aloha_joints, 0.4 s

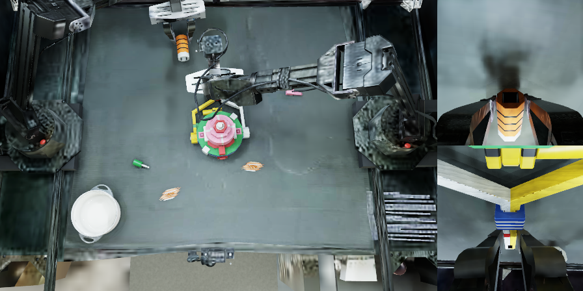R joints -8 35 -2 -38 55 99, 170 9 23, 52 5 -85, -10 100 0, 16. L joints 44 38 -14 -12 74 -50, 290 103 29, -25 -4 -97, 14 -99 1, 31. Camera -264 -1 990, 24 0 -97, -1 -100 0
[0.771, 0.667, -0.242, -0.213, 1.295, -0.874, 0.46, -0.143, 0.603, -0.037, -0.664, 0.968, 1.724, 0.23]

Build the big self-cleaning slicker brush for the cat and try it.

[0.743, 0.778, -0.478, -0.207, 1.377, -0.908, 0.00, -0.140, 0.592, -0.031, -0.667, 0.972, 1.722, 0.00]
